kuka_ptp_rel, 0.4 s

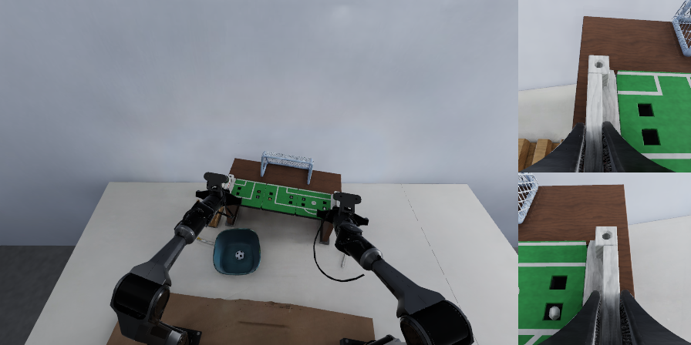R joints 22 83 -52 -68 25 84, 410 -223 247, 82 -9 -57, -12 -99 -2, 12. L joints -8 90 -66 20 17 -24, 461 193 244, 81 -10 -58, -13 -99 -1, 12. Camera -93 33 987, 66 4 -75, 7 -100 1

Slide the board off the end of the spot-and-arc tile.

R: PTP_REL {A1 1.32, A2 -2.00, A3 1.84, A4 -0.01, A5 1.14, A6 0.69}
R: GRIP(8.0)
L: PTP_REL {A1 -0.22, A2 -2.12, A3 2.38, A4 0.84, A5 -0.17, A6 -0.96}
L: GRIP(7.7)
